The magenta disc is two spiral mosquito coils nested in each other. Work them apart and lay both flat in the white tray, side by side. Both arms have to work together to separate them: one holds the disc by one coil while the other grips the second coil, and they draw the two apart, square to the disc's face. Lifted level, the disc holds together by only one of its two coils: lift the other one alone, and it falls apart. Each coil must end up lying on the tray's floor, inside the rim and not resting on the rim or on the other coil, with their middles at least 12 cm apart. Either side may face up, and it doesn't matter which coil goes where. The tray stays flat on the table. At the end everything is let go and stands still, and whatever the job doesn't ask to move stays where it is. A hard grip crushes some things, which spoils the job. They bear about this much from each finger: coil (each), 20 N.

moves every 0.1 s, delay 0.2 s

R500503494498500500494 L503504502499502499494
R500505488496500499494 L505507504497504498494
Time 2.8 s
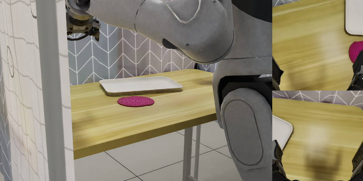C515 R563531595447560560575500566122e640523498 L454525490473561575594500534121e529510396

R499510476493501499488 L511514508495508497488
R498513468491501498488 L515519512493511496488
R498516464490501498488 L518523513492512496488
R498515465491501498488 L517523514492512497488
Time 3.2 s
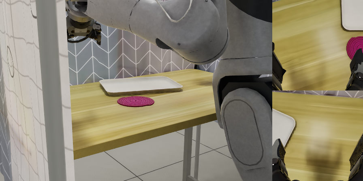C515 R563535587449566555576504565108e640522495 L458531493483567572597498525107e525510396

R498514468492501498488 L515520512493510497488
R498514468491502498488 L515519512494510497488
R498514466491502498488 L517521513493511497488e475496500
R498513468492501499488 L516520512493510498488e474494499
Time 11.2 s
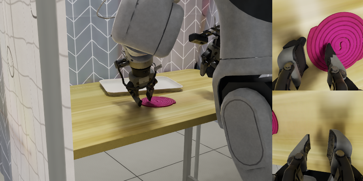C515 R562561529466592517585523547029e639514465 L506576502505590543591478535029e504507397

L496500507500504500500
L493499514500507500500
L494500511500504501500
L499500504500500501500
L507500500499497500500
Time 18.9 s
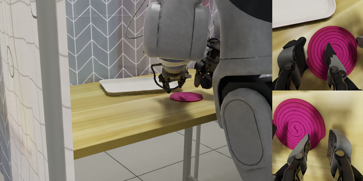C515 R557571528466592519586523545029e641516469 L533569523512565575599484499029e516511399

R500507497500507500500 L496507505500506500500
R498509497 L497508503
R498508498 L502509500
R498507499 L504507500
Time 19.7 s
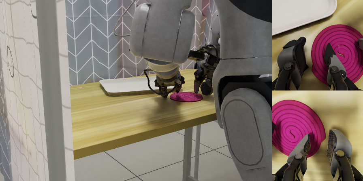C515 R556576527468592521590523536029e639514465 L532573525519565574598484489029e512512402

R496501499 L504501500
R495501498 L504501500
R496501498 L504501500
R498501499 L503501500
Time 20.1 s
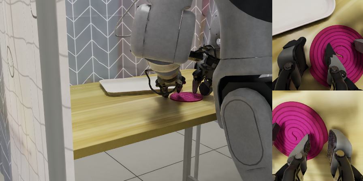C515 R555576527468592522590523536029e638515465 L533574525519565574598484489029e512512403

L503501499
L503501499
L503501499
L503501499
L503501499
L502501499
L502501499
L502501499
L502501499
L502501499
L502501499
L502501499
R499500499 L502500499
R499499499498500500500 L502500499
R499498499497500500500 L502500499
R498497500496500500500 L502500499
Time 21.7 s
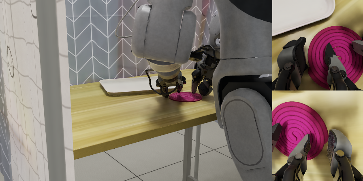C515 R555576526468592521591523536029e637515465 L533574526518565574598484490029e513512403

R498496500495500501500 L502500499
R497495501495500501500
R497495502494499502500
R497494502493499503500
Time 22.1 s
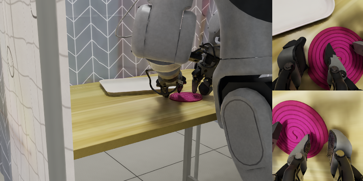C515 R555576526469594515591525534029e635516467 L533574526518565574598484489029e513512403

R497494502492499504500
R497494502491499505500
R497494502491498507500
R497494502491497508500e506506516
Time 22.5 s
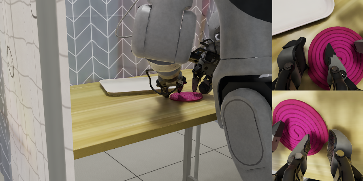C515 R555574526465594502589532533029e635518471 L533574526518565574598484489029e513512403

R498495501491496509500e509506519
R498495502491495509500
R498495502491496509500
R498495502492496510500
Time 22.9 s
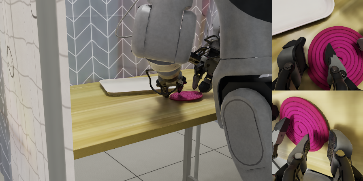C515 R555573525455588488582547532030e637519476 L533574526518565574598484489029e513512403

R499496501493496511500e519502520
R499496501494496511500e524502522
R501497501496495511500
R500497501495496512500
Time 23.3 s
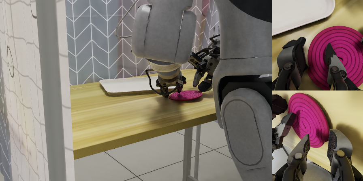C515 R555571526444579475573562531030e640520481 L533574526518565574598484490030e513512403

R500497502494498512494e516499514
R500498502494498512494e520498518
R506503503496498509491 L497500501
R505504503495499510494 L496500501
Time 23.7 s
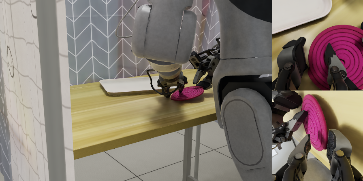C515 R554569525432565466558576529025e646520486 L535573525520565573598483489029e513512402

R503503504495501510492e513498512 L496500501
R503503504495501508495e516497515 L496500501
R504504502497499506494 L497500501
R502503502497500506500 L497500501
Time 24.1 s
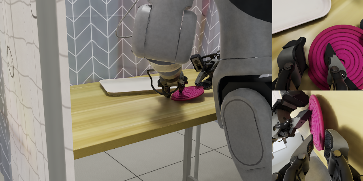C515 R555569526423551462546586523016e650519490 L535573525520565573598483489029e513512402

R501502502497501505495e509497510 L498500501
R501502502498501504500e512497512
R503503500499499502500
R501502500
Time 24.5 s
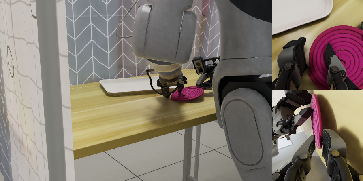C515 R555570526419544460539590519010e653519493 L534574525519565574598484489029e513512403

hold
Re505498504
Re505498504
hold
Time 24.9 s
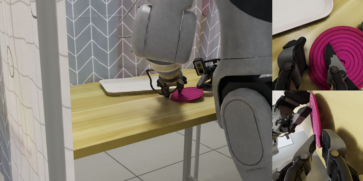C515 R555570526419542459538591519010e654518495 L534574525519565574598484489029e513512403

hold
hold
R500499501
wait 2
Re505498504
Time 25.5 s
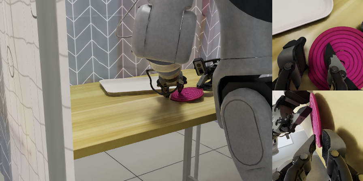C515 R555570526419543459538590519010e655518496 L534574526519565574598484489029e513512403

Re505498504
hold
hold
R500500500500500501495
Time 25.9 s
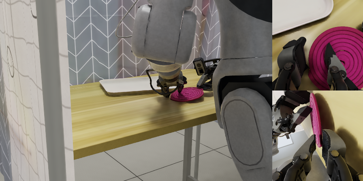C515 R555570526419543459538590519010e656518497 L534574526519565574598484489029e513512403

R501501500500500501495
R501502500500501500495
hold
Re504498504
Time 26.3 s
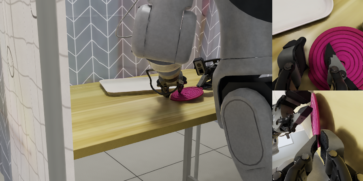C515 R555570526419542459537591519004e656518497 L534574526519565574598484489029e513512403

Re503499504
R501501501500500500504
hold
hold
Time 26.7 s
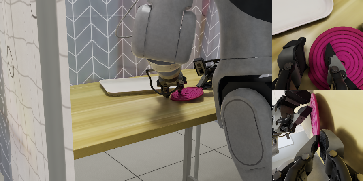C515 R555570526419542460538591519004e657517498 L534574526519565574598484489029e513512403

L498500499
L496500499
L492499499
L489497499
Re505497507 L484493499
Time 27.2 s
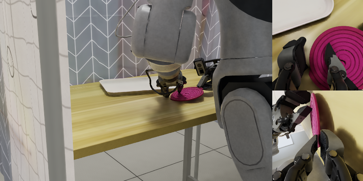C515 R556571526419542460538591519004e657517498 L533573525519565574598483489029e512512402

Re506497508 L481489500
R501499499 L481487498501498499500
R500497499 L484487495500496497500
R500495499 L490487491499492492500
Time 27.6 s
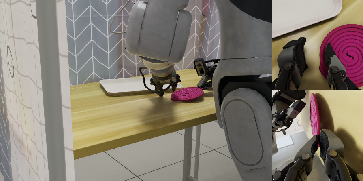C515 R556571527419542460538591519004e658517499 L526570525519565574598483490029e510510400

R500493500 L494486490500489489500
R499491501 L497485488501488487500
R498489502 L497484488502487486500
R495489504500501502500 L495487489502486486500
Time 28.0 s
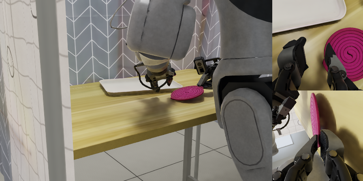C515 R556569526419542460538591519004e659516499 L524565521518563576595469503029e512508395

R493489506499503502500 L493490491502486487500
R489489509499504503500 L492491492502486486500
R486489510499504504500e498501505 L491490493501486486500
R485489512499505504500e496502505 L491491495501486486500
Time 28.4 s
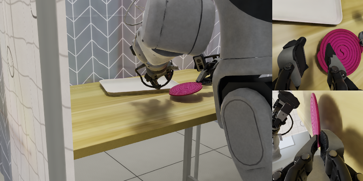C515 R554565528417541461537591517004e658517499 L521561517515557581584450520029e519506390

R485491511499505503500 L492489497502486486500e526497494
R483490513499506504500 L492490499502485486500e527498497
R481489515499506505500 L492489501502485486500
R480488517499507505500 L491488504502486486500
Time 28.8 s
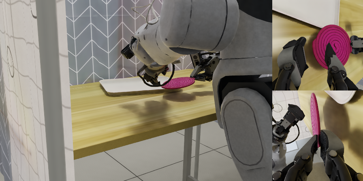C515 R548562533413536467534593514004e655518500 L518557516510554584567434535029e528504387

R479488517499507505500 L490487506502486487500
R479488517499507505500 L491488509502486487500
R480489516499507505500 L493488510503486486500
R482489515499506505500 L494489510503486486500
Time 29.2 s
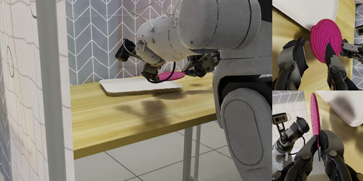C515 R540558539408531474529595510004e650520500 L515553518503551586545422544029e536505389

R485491513499505504500 L496491508502487487500
R490493509499504503500 L498494505501491492500
R491494507499503503500 L498494505501491492500
R492495507500503502500 L499495506501491491500
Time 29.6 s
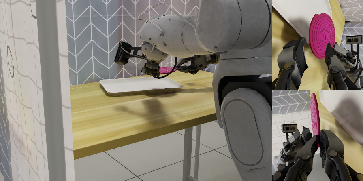C515 R535555544405526480525597507004e646521500 L514550521497549587523415548029e545506393

R492495507500503502500 L500494506502491491500
R493496505 L500496504502492493500
R494496505500502502500 L501497504501493493500
R494496505 L502497504501493493500
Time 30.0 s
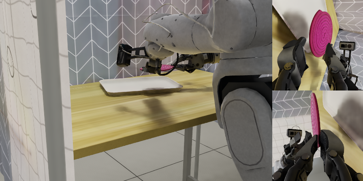C515 R532554546404524483523597506004e644522500 L513549523492548587507413548029e551505396

R496497503 L501497503501495495500
R497497503500501501500 L502498502501497496500
R497498503499502501500 L503498503501496497500
R497498502 L502499502501497498500
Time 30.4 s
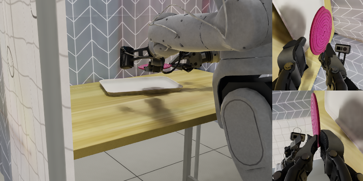C515 R531553547404523484522597506004e643522500 L514548524490548587497412548029e555505398

R498498502 L502500501
R499498502
R499498501
R499498501
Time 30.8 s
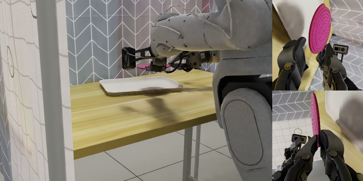C515 R530553547404523485522597506004e643522500 L515548525488547587494412547029e557504399

R499498501
hold
hold
hold
hold
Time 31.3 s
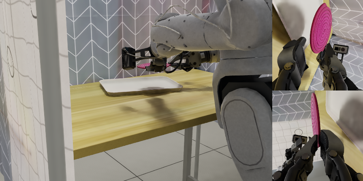C515 R530553548404522486522597505004e643522500 L515548525488547587494412547029e557504399

hold
L500500500502501500500
L500501500503502500500
L500505499506504500500
L500504500509506501500
L498508500511507501500
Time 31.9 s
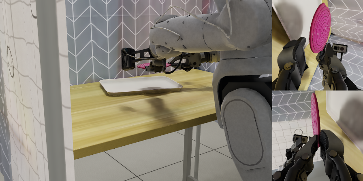C515 R530552548404522486522597505004e643522500 L515548525491542590495409542029e555505399

L498508501514509501500
L498509500512508501500
L497509499511508501500
L499506501510507500500
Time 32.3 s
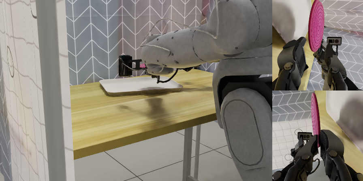C515 R530552548404522486522597505004e643522500 L515550525501525597500403525029e549507398

L497507501508506500500
L499504504507504500500
L498503506504502500500
L500501507503502499500
